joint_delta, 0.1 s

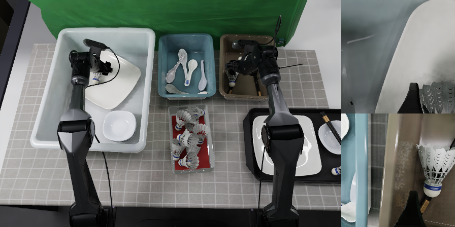R joints 4 132 -128 10 71 3, 538 -215 113, 30 18 -94, 5 -98 -17, 54. L joints 3 140 -131 0 58 21, 594 349 63, 45 5 -89, -24 -96 -17, 61. Camera -16 -5 1016, 38 5 -92, 2 -100 -4

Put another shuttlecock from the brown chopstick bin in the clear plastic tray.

R495534477503503506501 L473411588506497499498
